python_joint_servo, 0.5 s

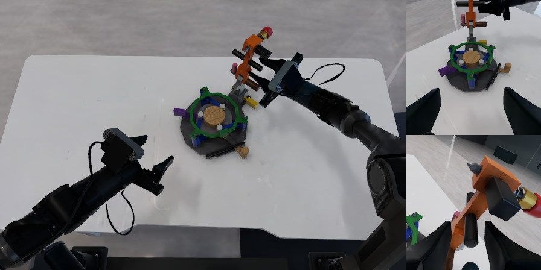R joints 5 111 -63 -63 -45 22, 478 -121 187, 67 71 -23, 74 -59 32, 35. L joints -43 53 -33 14 17 -15, 230 116 236, 67 -52 -53, -62 -79 0, 69. Camera 2 1 852, 40 2 -92, 2 -100 -1
right.servo_j([0.091, 1.930, -1.098, -1.093, -0.790, 0.383])
right.gripper.move(0.035)
left.servo_j([-0.751, 0.923, -0.584, 0.239, 0.295, -0.264])
left.gripper.move(0.069)

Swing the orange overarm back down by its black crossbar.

right.servo_j([0.087, 1.940, -1.112, -1.104, -0.789, 0.393])
right.gripper.move(0.030)
left.gripper.move(0.070)
